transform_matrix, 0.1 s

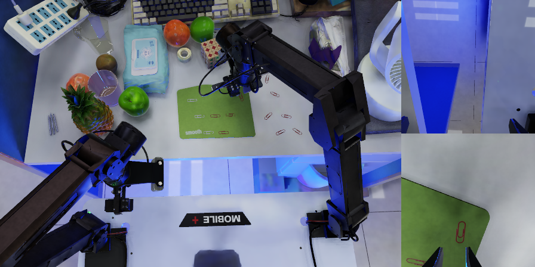R 363 -92 38, -1 -1 -100, 27 -96 1, 20. L 125 217 76, 0 1 -100, -100 3 0, 86. Camera -31 36 871, 32 -1 -95, -6 -100 -1
right matrix: 0.962 0.273 -0.015 0.363 0.273 -0.962 -0.014 -0.092 -0.018 0.010 -1.000 0.038; gripper: 0.020
left matrix: -0.029 -1.000 0.005 0.125 -1.000 0.029 0.013 0.217 -0.013 -0.004 -1.000 0.076; gripper: 0.086

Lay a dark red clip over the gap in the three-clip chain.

right matrix: 0.983 0.182 -0.017 0.365 0.182 -0.983 -0.013 -0.096 -0.019 0.010 -1.000 0.034
left matrix: -0.029 -1.000 0.004 0.125 -1.000 0.029 0.011 0.216 -0.011 -0.004 -1.000 0.076; gripper: 0.087
